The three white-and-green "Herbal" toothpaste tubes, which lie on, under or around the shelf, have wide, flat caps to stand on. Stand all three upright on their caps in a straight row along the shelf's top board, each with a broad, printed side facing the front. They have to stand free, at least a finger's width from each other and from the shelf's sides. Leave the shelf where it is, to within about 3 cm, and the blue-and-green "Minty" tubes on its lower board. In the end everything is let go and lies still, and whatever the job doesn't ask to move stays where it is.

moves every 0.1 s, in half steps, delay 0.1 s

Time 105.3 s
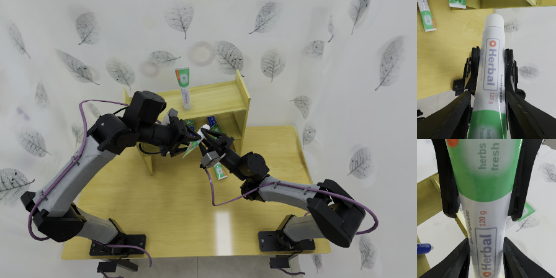C555 R485646360426458552557420517032 L485644349576561523557421522037

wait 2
L500502500500500500523
L500502500500500500523
L500502500500500500516
R503492497 L501504502
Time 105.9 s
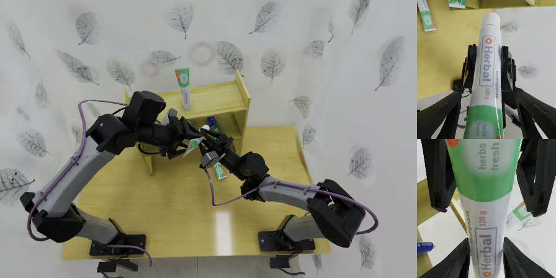C555 R485647361425460552556419518032 L485643349576560523557420521059

R505490496 L501506504
R505490496 L501506504
R505490496 L503506503
R503490497 L503506501
R503490495 L491500499497502503500
R503492497 L482494495
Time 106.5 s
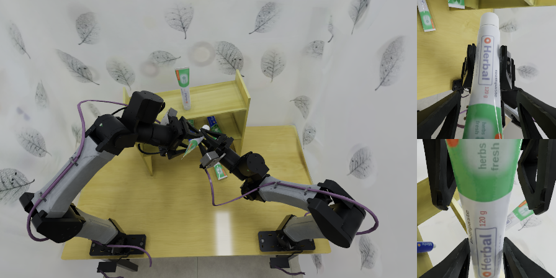C555 R485647361425459552556419517032 L485643349576560524556420521059

R501494497 L473488487497504503500
R502496499 L466490485495504506500
L462492480494504506500
L461488476494504506500
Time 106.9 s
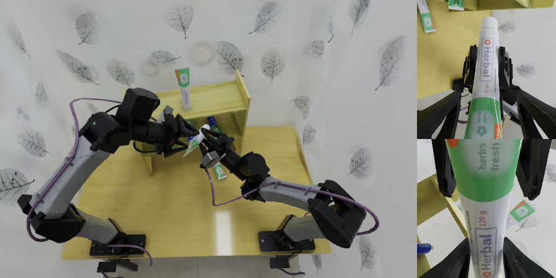C555 R485646360426458552557420517032 L482639348576560524556420521059

L459490475491504505500
L458490473491504505500
L454488479490500503500
L450484482490498503500
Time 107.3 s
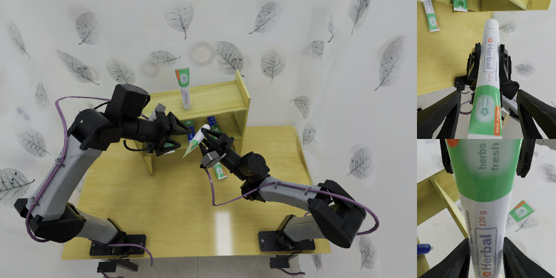C555 R485646360426457552557420516032 L476636347576561523557421522059

R514496506488504510490 L452484486492494500500
R531490513479508521490 L458488488492494500500
R546484521470514530490 L472500486492498500500
R554486527463516535490 L483504486492502502500
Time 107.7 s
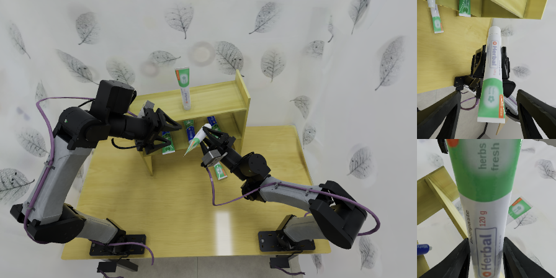C555 R488644361430455556563425519032 L470633348575560527554420526059

R551490536456516535490 L491506486494502502500
R545500543451516532490 L493504485494502502500
R533504553448518529490 L495504489
R525500559448518527490 L495504489
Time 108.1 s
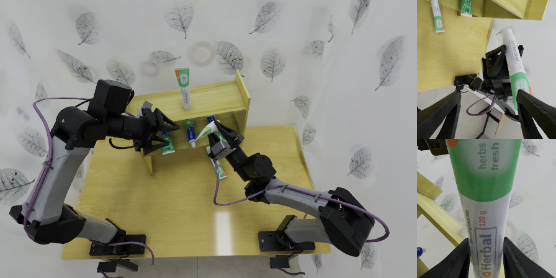C555 R496640365444456570577441525032 L470633347575561526555421527059

R518484564448518529490 L495504489
R515480562448518529490 L496502493
R512478565448518529490 L497500497
R508484567448516527490
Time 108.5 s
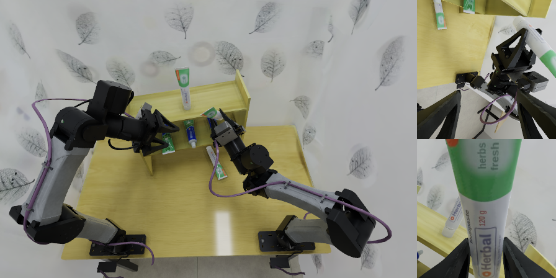C555 R499633374457464583588460528032 L469633346575561524555421528059

R502500575445516525490
R496518581444516522490
R494534563455512512490
R496540560459512511490
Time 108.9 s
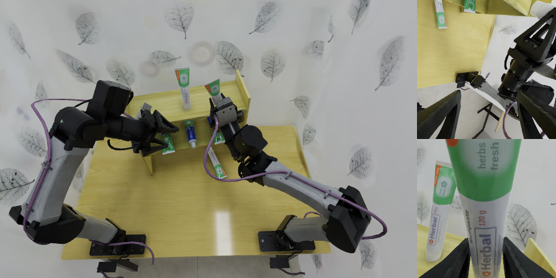C555 R498628384468476592594480528032 L469633346575561524555421528059

R498536553461512510490
R496522554464512513490
R500514546471510513490
R501516537474510510490
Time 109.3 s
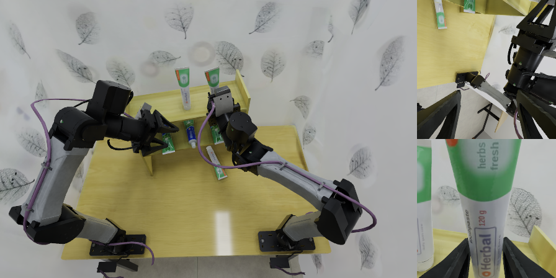C555 R498630391474488596596490525032 L469633346575561524555421528059

R500518534477508507490
R498518528481506506490
R499516525483506505490
R501514525483506507490
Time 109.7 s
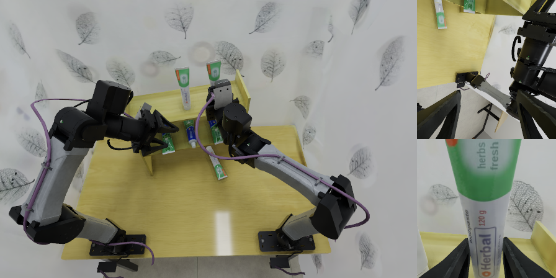C555 R497631395477495597597496522032 L469633346575561524555421528059

R502510520487506506490
R502508518489504505490
R502508518490504503490
R500506515492504502490
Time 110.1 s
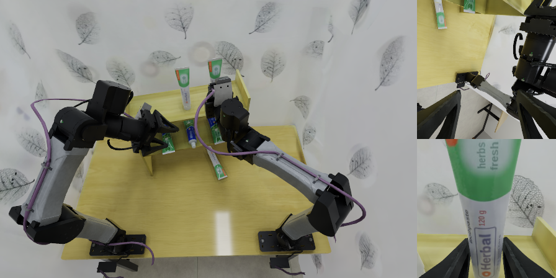C555 R498631397479499598598500521032 L469633346575561524555421528059

R502506512494502502490
R500506508
R500504508
R500504506
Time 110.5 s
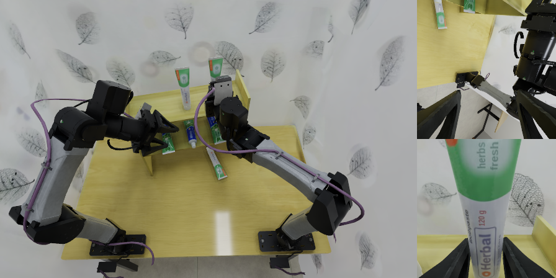C555 R498631397480500598598501520032 L469633346575561524555421528059

R500504506
R498502507
R497502505
hold
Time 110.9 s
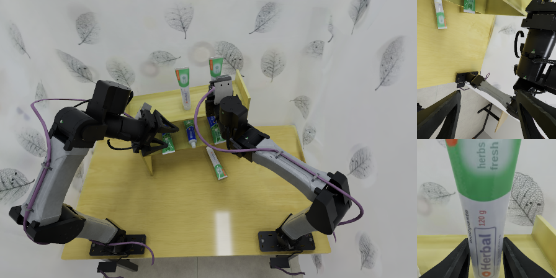C555 R498632398481501598598501519032 L469633346575561524555421528059

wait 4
R500510500
R499518503499500498490
R499524504
R499530504
R499536504497502497490
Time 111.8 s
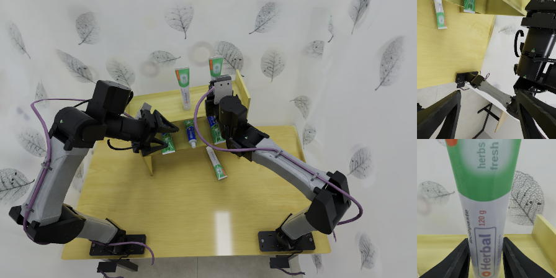C555 R498632399481501598598501519032 L469633346575561524555421528059

R497534503
R497532503
R498534501
R498532501
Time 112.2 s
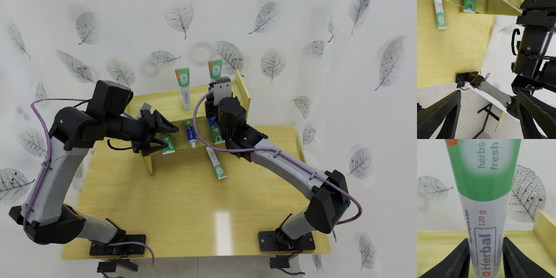C555 R498635399481503598598500519032 L469633346575561524555421528059

R497524499
R497514499
R499512498
R499514498
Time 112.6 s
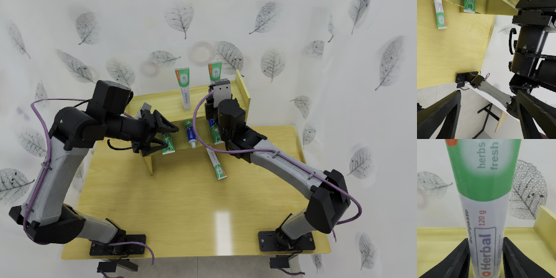C555 R498637399481503598598500519032 L469633346575561524555421528059

R499514498
R499512498
R499506498
R500506500
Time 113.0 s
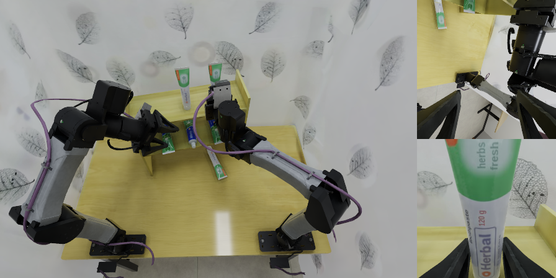C555 R498638399481502598598500519032 L469633346575561524555421528059

R500506500
R502506499
R500506500
R502506499
R502506499
R502506499
R502506499
R502506499
R502506499497500499529
R502506499497500499529
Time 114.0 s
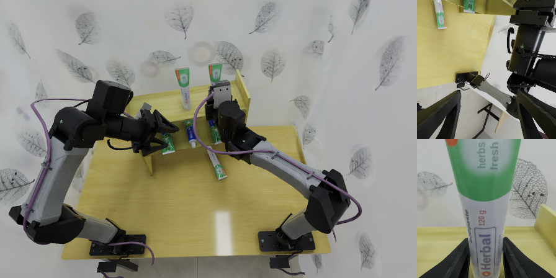C555 R498638399481502598598501519041 L469633346575561524555421528059

R500504500499500498519
hold
hold
hold
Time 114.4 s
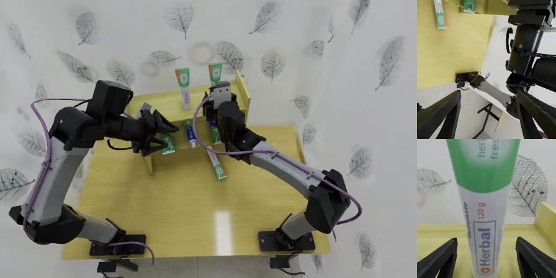C555 R498639399482503598598500518059 L469633346575561524555421528059

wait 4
R502496485 L506514500506514506500
R506496471 L513526500514528512500
R513494460 L516540499520538517500
R512488452 L517546495521546521500
R514490452500502500500 L518552490521550521500
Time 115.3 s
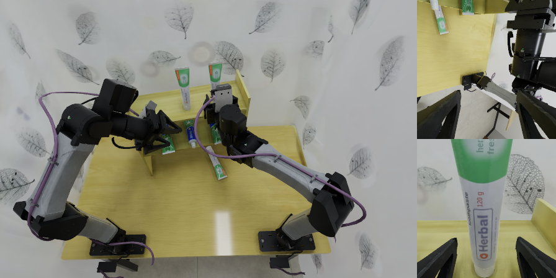C555 R499638395481502598598500519059 L471636348574564521563423512059

R515498453497502499500 L517558488520550523500
R519502454492498496500 L517562486518552524500
R526504456492496496500 L518564484518554526500
R545494463491494499500 L516568485517554526500
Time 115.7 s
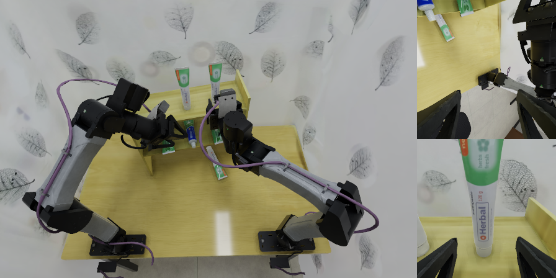C555 R503637388481503598598500519059 L474643349571569512570430488059

R557488468490494501500 L516568485517554526500
R568482477490494503500 L510562486516548524500
R574482483493496504500 L507556487515544522500
R567484486493494504500 L503550489513538521500
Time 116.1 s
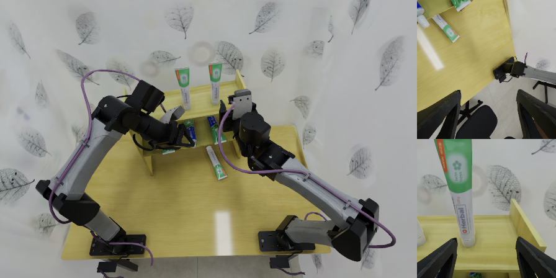C555 R515631383481504598598502519059 L478651350566575503571439465059

R562484485495496506500 L503554489513538521500
R562484485497498505500 L503556491513540523500
R546488488 L501550489511534522500
R536490489497498505500 L501554491512538524500
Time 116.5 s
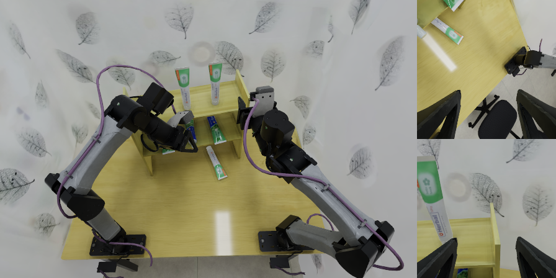C555 R527627381483502599599505517059 L480658351560580498568448448059

R526494490497498505500 L504556492514542525500
R515498495 L506562492517546526500
R507498496 L506562494517550526500
L503560495518550526500
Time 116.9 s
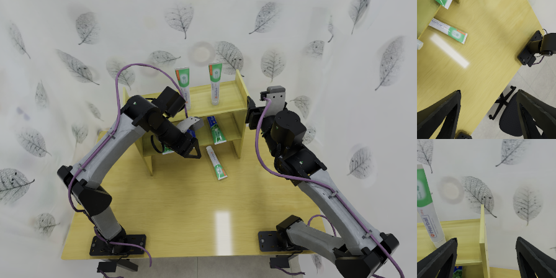C555 R531626380484502599599506516059 L482666352551586494559459431059

L501558497518550526500
L501556497519550528500
L503556497519552528500
L503556497519552528500
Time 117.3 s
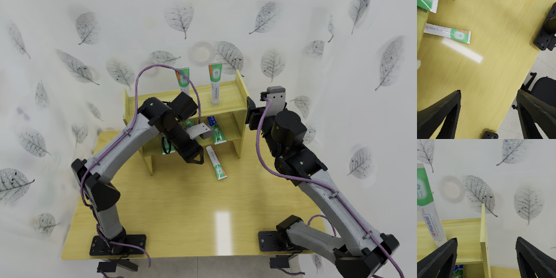C555 R531627380483503598598506517059 L485674353540591492544473414059

R500496500 L501556497517552528500
R500494500 L499554498517552528500
R500494500 L500554500517552528500
R499494498 L500554500517552528500
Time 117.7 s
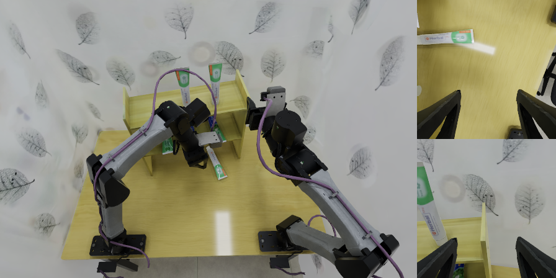C555 R530627380482504598598507517059 L488682355528596493523486404059

R499494498 L501552502517552528500
R500494500 L502552506517552528500
R500494500 L504550507518552526500
R500496500 L504550507518552526500
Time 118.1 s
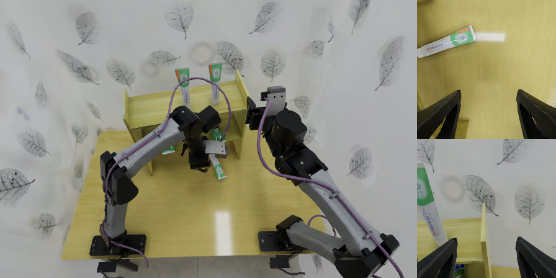C555 R531626379482503598598507517059 L490690356516599496499496400059

L507550508518552526500
L507552508517552528500
L507554510518550530500
L506552513518550530500
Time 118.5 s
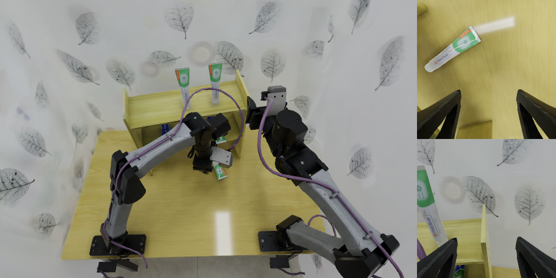C555 R531626379482503598598507517059 L493697359506600503474505403059

L506546513517550528500
L507544515517552528500
L509544516517552528500
L510544518518552530500
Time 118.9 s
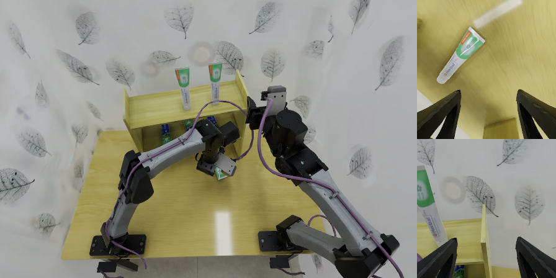C555 R531626379482503598598507517059 L496704362498599512451509413059

L510544518516552531500
L508542520516552531500
L507540523516550533500
L508538525516550533500
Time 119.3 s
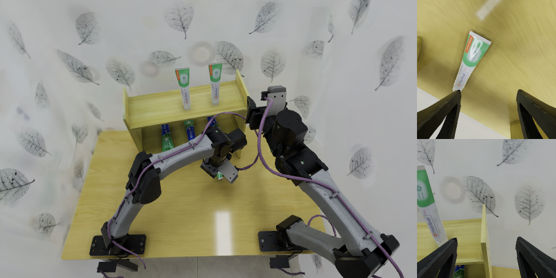C555 R531626379482503598598507517059 L500711365491597522430509429059

L510536526516552533500
L503526516512538526500
L499522517510534524500
L499518517509530522500
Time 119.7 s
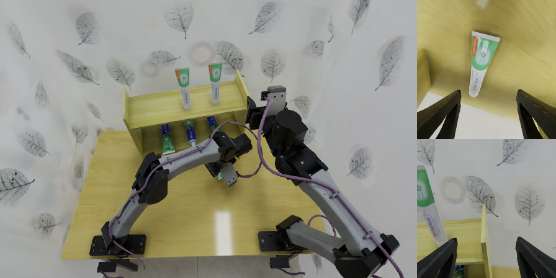C555 R531626380482503598598507517060 L503714370488594531417508445059

L498524515507528523500
L495524510505522522500
L494520506502518520500
L494516506503514518500
